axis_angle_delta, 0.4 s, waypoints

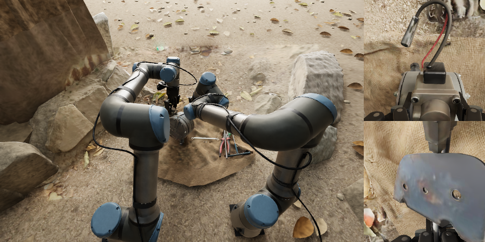R 601 -88 139, 17 16 -97, -85 -47 -23, 8. L 593 46 154, -34 8 -94, 77 -55 -33, 52. Camera -121 22 964, 62 -3 -79, -5 -100 0

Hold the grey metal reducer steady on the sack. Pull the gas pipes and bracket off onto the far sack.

right position: 0.5 -0.5 1.8; rotation: 0.13 -0.94 0.30 0.1; gripper: 0.0
left position: 0.1 0.2 -0.1; rotation: 0.98 0.20 0.04 0.2; gripper: 1.1
